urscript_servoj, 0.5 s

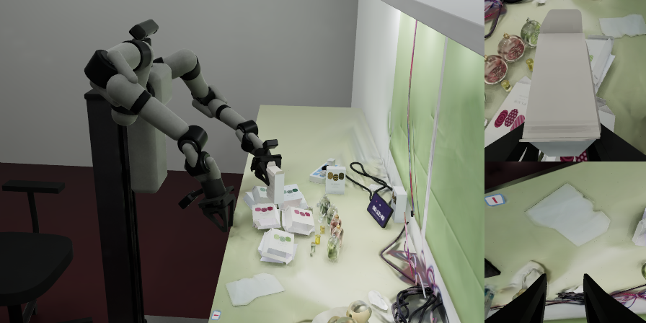R joints -76 90 -95 -102 -73 -31 -16, 305 -431 188, 32 -9 -94, 28 96 0, 32. L joints -20 51 -50 -121 30 18 -16, 413 -25 154, 34 -81 -48, -92 -39 1, 36. Camera 471 -1756 857, -9 94 -34, 100 9 0
servoj([-1.3197, 1.5757, -1.6498, -1.7839, -1.2750, -0.5426, -0.2723]) # right
rq_move(166) # right
servoj([-0.3497, 0.8915, -0.8681, -2.1068, 0.5263, 0.3156, -0.2873]) # left
rq_move(153) # left

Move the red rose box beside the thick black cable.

rq_move(168) # right
servoj([-0.3133, 0.9997, -0.7673, -2.1054, 0.6474, 0.2663, -0.1853]) # left
rq_move(162) # left
